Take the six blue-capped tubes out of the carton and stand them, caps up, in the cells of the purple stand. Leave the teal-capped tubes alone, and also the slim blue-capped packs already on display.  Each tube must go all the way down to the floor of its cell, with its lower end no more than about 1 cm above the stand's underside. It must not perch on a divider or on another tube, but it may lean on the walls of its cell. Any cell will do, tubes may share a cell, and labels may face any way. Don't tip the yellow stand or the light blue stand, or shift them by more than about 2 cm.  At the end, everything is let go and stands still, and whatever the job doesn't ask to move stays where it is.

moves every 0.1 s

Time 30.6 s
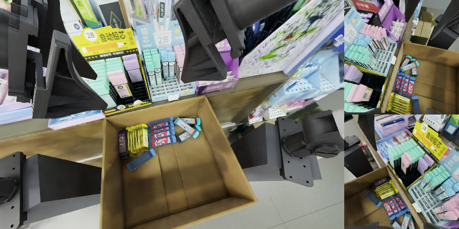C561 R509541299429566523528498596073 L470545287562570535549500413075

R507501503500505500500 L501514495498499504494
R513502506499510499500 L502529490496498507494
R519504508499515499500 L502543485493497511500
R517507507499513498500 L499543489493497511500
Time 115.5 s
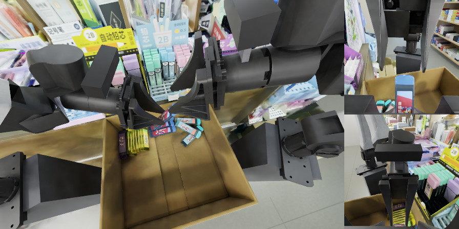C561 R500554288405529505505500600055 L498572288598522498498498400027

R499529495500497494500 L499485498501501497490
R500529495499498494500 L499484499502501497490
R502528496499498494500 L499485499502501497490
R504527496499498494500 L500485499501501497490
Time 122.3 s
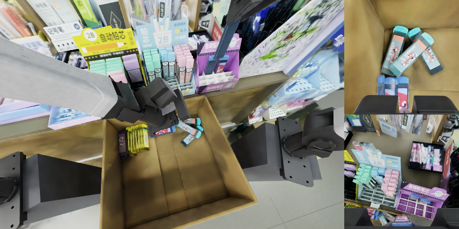C561 R534533325471575560591501542027 L494616298544588517527506404000

R507496526497518498490 L503514503502499504500
R505500523498516499490 L502512502502499504500
R506503521497515499490 L502512501502499504500
R505504520498513499490 L502512500501500503500
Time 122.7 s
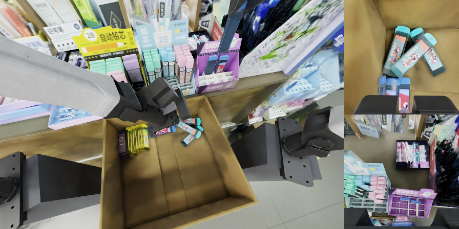C561 R536533331483577561596499528027 L494617299543589518527507404000

R503509515499509500490 L502512500501500503500
R501510509500505500490 L501512500501500503500
R500512508500503500490 L501512499501500503500
R502516506 L501512499501500503500
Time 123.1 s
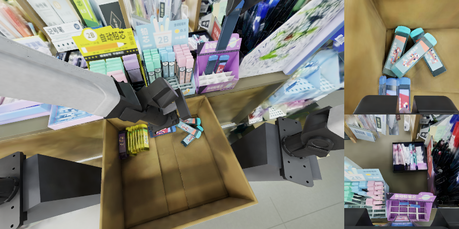C561 R536534335486577563597499522027 L494617299543588518528507404000

R504516504498502499490 L501512499501500503500
R504515503498502499490 L501512499501500503500
R503514503 L501512499501500503500
R503513502 L501510500
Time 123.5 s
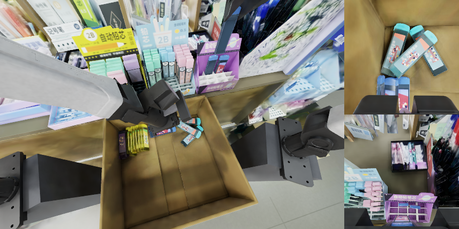C561 R536537336487577562598499521027 L494619299541589518527507404000

R504512501 L502506501
R504511501 L503501502
R503508501 L503499502
R504506500 L502500502
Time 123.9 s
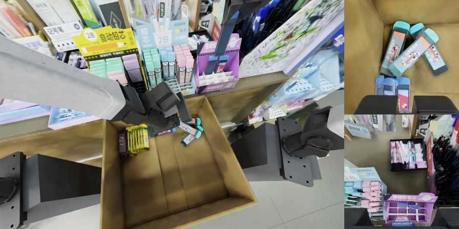C561 R536539336488577562598498521027 L494620299540590519527508404000

R503505500 L502500501
R503505500 L502500501
R503505500 L502500501
R503504500 L502500501
R503504500 L502500501
R503503500 L502500501
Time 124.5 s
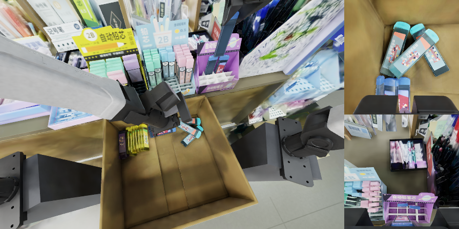C561 R536540336488577562598498521027 L494620299540590519527508404000

R503503500
R503503500
R502503499
R502503499
R502503499
R502502499
R502502499
R501502499
R501502499
R501502499
R501502499
R502502499
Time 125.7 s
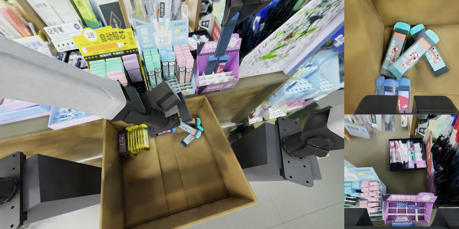C561 R536540336488578562598498520027 L494620299540590519527508404000

R501502499
hold
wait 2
R499513503497500500490 L499507501500499502500
R499525507494500499490 L499514501501499505500
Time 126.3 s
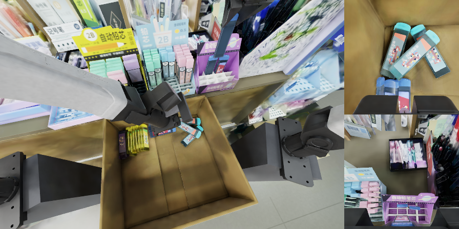C561 R536542337488578562598499520027 L495621299540590520528509404000

R499532507493500498490 L498516501501499504500
R498535505494499498490 L496515499500499504500
R497536502495498497490 L496512499
R499535500495498496490 L498510501
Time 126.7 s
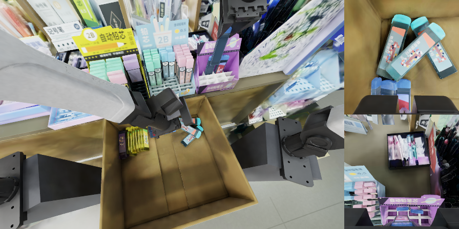C561 R536550339488580559598501519027 L495625299537591520527510404000

R499528500496498497490 L499507501
R499522501497498497490 L497507500
R500518500498499497490 L497507499
R500517500498499497490 L497507499
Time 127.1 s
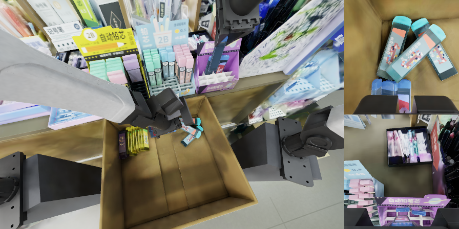C561 R536555339488580558598501519027 L495625299537591520528510404000

R500513500498499497490 L497507494
R500509500498499497490 L497507489
R500507500498499498490 L496507480
R500507500 L494507472
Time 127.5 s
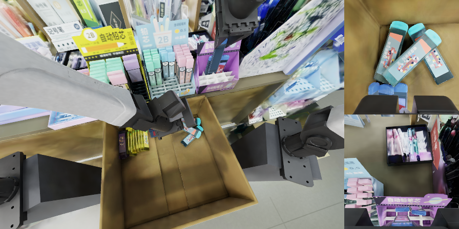C561 R536556338488581558598501519027 L497625298539589523528512405000

R500507500498499498490 L488508467498500503500
R500507501 L485507466497499503500
R500507501499499498490 L484507460495499503500
R500507500 L484506457494500503500
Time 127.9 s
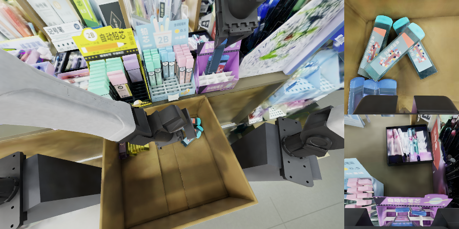C561 R536556339488581558598501519027 L497626291537589525528514405000

R500507500499499497490 L488499471495499502500
R500505500 L489495480494499501500
R499505500 L489491485494500501500
R499505500 L488487486495500501500
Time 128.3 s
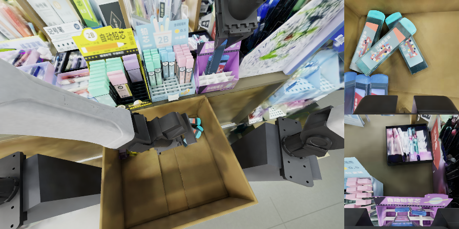C561 R536557339488581558598501519027 L496627287536590525529514405000

R499505500 L489481488496501500500
R499505500 L492476490497501499500
R499505500 L494466493497501498500
R500504500 L494460493497501498500
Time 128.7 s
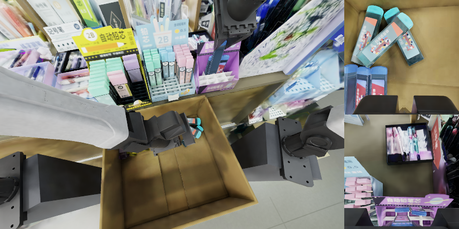C561 R536558339488581557598500520027 L493624285533592522528513405000

R500502501 L495467494498500498500
L498477503493501499539
L497486510488502501539
L501489512487503500530
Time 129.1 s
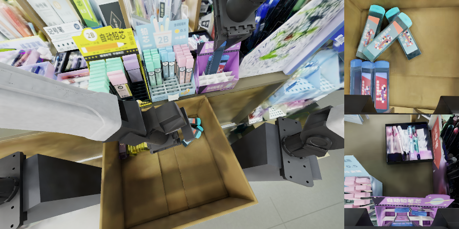C561 R536558339489581557598499520027 L491617284530594517528509404030

L505496514491503498516
L500506505493504500505
L494512499494504502500
L494512497495504502500
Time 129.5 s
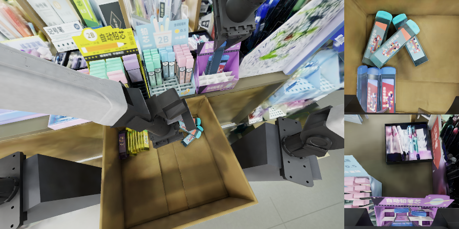C561 R536558339490581557598499520027 L493617288531594511528502404047

L497509498497503500500
L498508499498503500500
L498509500
L496508499498502501500
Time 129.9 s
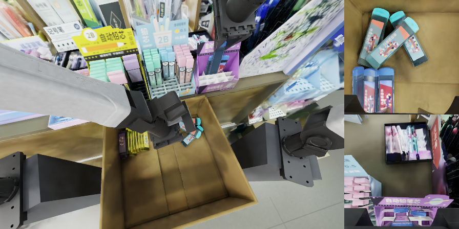C561 R537559339490581557598498520027 L493620288531594511527502404047

L496506499
L496503499
L497501500
L497501499
L497501499
L497501499
L496501500
L496501500
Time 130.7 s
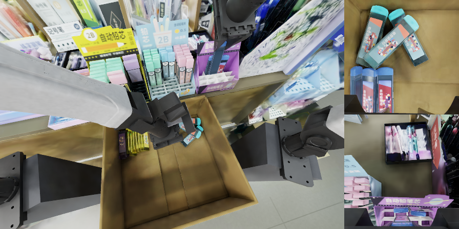C561 R537558339490581557598498520027 L493620288531594510527502404047

L497501499
L497501500
L496501500
L496501500
L496501500
L496501500
L496501500
L496501500
L497501500
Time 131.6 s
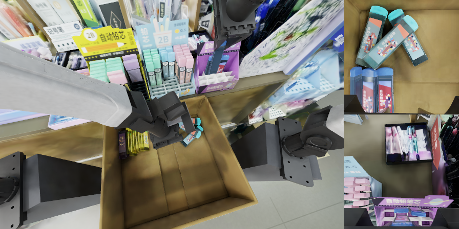C561 R536558339490581557598499520027 L493620288532594509526501403047

L497501499
L497501499
L497501499
R499500498 L500499505501499498460
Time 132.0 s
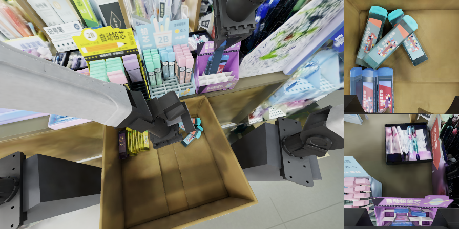C561 R536558339490581557598499520027 L493620288532594509525501403039

R498500496 L503497512502499495460
R499500496 L504496518502499494468
R499500496 L503495518502499494490
R499500498 L502499514502499496500
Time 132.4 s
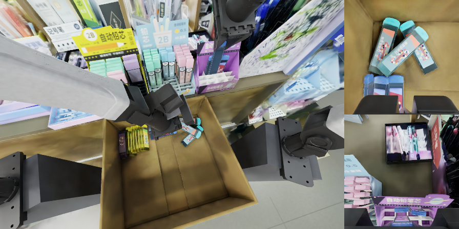C561 R536558339490581557598498520027 L495620295539591512527501404000

L501504509
R500500498 L499509503
R500500498 L498513502
R500500498 L497515501
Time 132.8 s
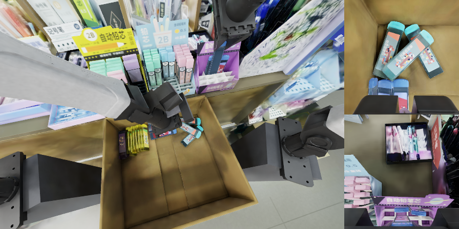C561 R536558339490581557598498520027 L496621297540591513527502404000

R500500498 L497514500
R500500498 L498512500
R500500498 L498512499
L497513498
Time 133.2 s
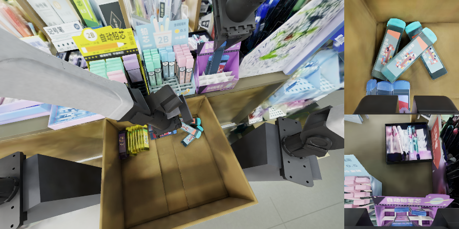C561 R536558338490581557598498520027 L496624297540591513527502404000

L497510498
L496507498
L496505498
L496505498
L496505498
L496505498
L496505498
L496505498
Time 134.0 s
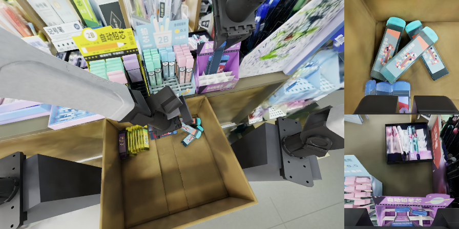C561 R536558338490581557598499520027 L496625297540590513527502404000

L496505498
L496505498
R501502499 L496505498
R501502499 L496505498
R501502499 L497505498
L497504498
L497504498
L497504498
R500504500 L497505493500500503500
R500508500 L498505488500501505500
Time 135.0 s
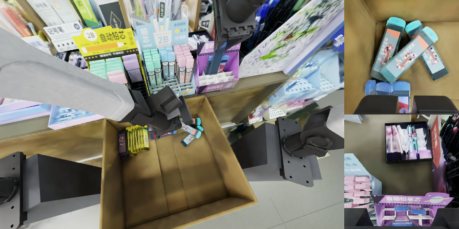C561 R537559338490581557598498520027 L496625297541590513527502404000

R499511500 L497506483500501506500
R498511501 L498506477499500506500
R498510501 L499506472498500506500
R498510501 L500507466496500506500
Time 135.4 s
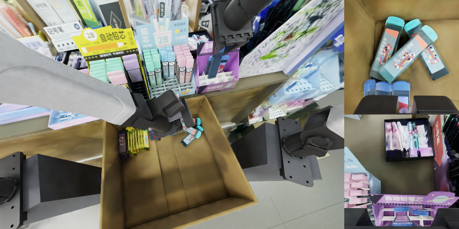C561 R537563338490582557598498520027 L496625296537591518527508404000

R499507501 L501507461494500505500
R499503501 L502507458493500505500
R498500502 L500505464493500504500
R498500502 L499503470493500503500
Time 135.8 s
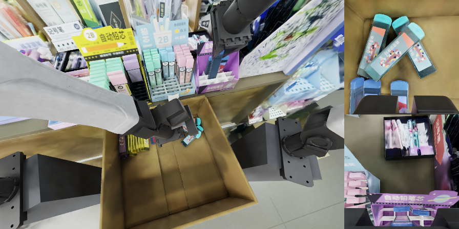C561 R537564337490582557598498520027 L497625291534592518526509404000

R498500502 L498498475492500502500
R498500502 L497494477492500502500
R498500502 L497488477493500501500
L499482480494500501500
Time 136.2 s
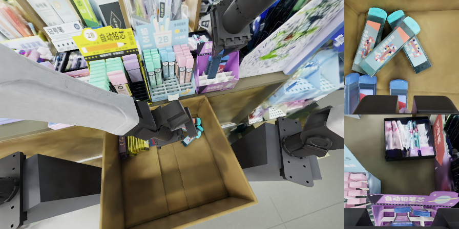C561 R536564338490581557598498520027 L495625289532593516527507404000

L499470482495500500500
L500460486497500498500
L508459493499499495500
L515463506500499491540
